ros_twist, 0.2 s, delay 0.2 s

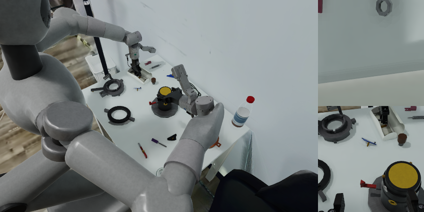R 415 -132 240, 9 88 -47, 99 -10 0, 71. L 513 279 12, 0 1 -100, -1 -100 -1, 15. Camera 21 -565 878, 39 49 -78, 78 -63 0

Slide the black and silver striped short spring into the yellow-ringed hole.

right_twist: {linear: {x: 0.000, y: 0.000, z: 0.000}, angular: {x: 0.00, y: 0.00, z: 0.00}}
right_gripper: {position: 0.071}
left_twist: {linear: {x: -0.005, y: 0.002, z: -0.006}, angular: {x: 0.02, y: 0.01, z: -0.01}}
left_gripper: {position: 0.000}
